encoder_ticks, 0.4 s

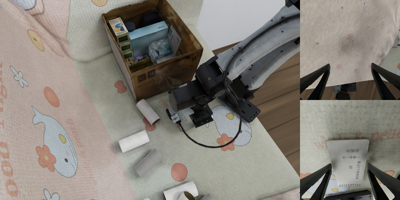R joints -21 76 36 -49 0 -3, 175 -377 15, 1 -1 -100, -31 -95 0, 83. L joints -17 77 98 -84 -7 -14, 272 249 304, 47 -1 -88, -2 -100 0, 98. Camera 474 -280 671, -31 -33 -89, -74 67 1
1809,2917,2463,1487,2048,2017,83,1855,2923,3164,1093,1965,1888,98

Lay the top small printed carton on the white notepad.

1815,2813,2607,1277,2045,2041,84,1855,2923,3164,1093,1965,1888,98
